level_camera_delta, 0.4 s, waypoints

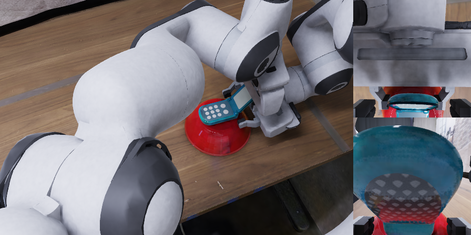R 139 816 560, -93 17 -32, -32 1 95, 78. L 161 756 566, 0 100 0, 33 0 -95, 78. Camera 883, 0 84 55, 100 0 0

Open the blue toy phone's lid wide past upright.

R538495511501500500499 L491437495500500500500
